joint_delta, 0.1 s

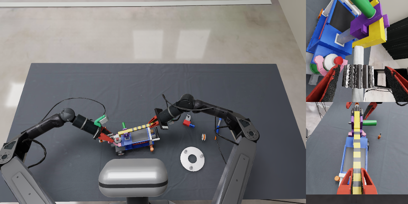R joints 36 145 -78 26 -55 133, 427 -44 229, -18 68 -71, 97 26 1, 14. L joints -27 132 -80 -49 59 26, 373 155 198, -32 -81 -49, -66 -19 73, 65. Camera 65 -30 1208, 45 -3 -89, -3 -100 2

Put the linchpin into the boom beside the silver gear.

R500500500500500500486 L476487489482529502501
